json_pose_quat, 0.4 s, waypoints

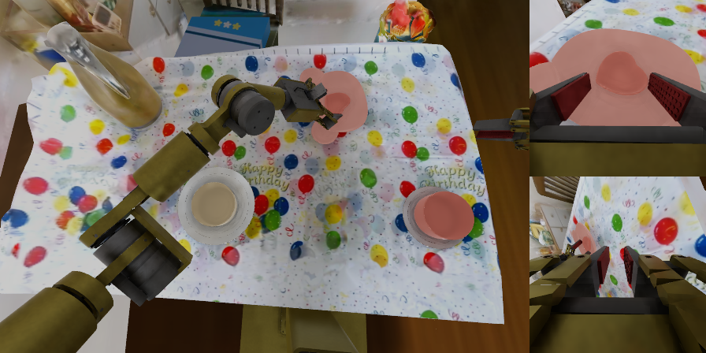R 536 -319 128, 33 58 -74, -35 -65 -67, 20. L 655 -19 21, 35 -65 -67, -88 -47 0, 77. Camera 292 105 621, 24 8 -97, 6 -100 -7
{"right": {"position": [0.536, -0.319, 0.128], "rotation": [0.346, -0.905, 0.230, -0.092], "gripper": 0.020}, "left": {"position": [0.655, -0.019, 0.021], "rotation": [0.208, 0.783, -0.470, 0.350], "gripper": 0.077}}

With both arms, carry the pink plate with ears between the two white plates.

{"right": {"position": [0.552, -0.280, 0.127], "rotation": [0.267, -0.947, 0.161, -0.081], "gripper": 0.026}, "left": {"position": [0.654, -0.016, 0.056], "rotation": [0.215, 0.800, -0.448, 0.338], "gripper": 0.070}}
